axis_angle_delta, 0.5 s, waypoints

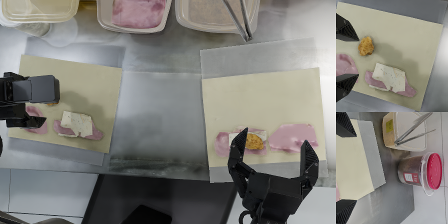R 272 -225 149, 82 12 -57, 14 -99 0, 103. L 147 279 72, -1 0 -100, -90 -43 1, 60. Camera 228 -123 878, 1 14 -99, 35 -93 -13

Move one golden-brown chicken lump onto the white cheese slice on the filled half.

left position: 0.7 0.4 -0.7; rotation: 0.68 -0.73 -0.01 0.2; gripper: 5.8
